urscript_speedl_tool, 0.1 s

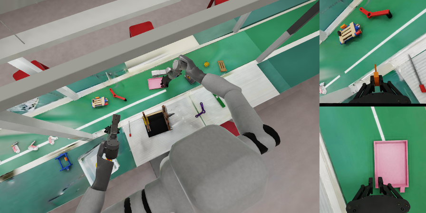R 19 962 462, -42 90 -8, -16 1 99, 13. L -303 901 141, -29 77 57, 92 38 -4, 10. Camera 1014, 0 96 29, 100 0 0

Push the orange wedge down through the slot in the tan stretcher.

speedl(in_tool([0.000, 0.000, 0.000, 0.00, 0.00, 0.00]), a=5) # right
rq_move(214) # right
speedl(in_tool([0.106, 0.119, 0.000, -0.67, -0.06, 0.95]), a=5) # left
rq_move(255) # left
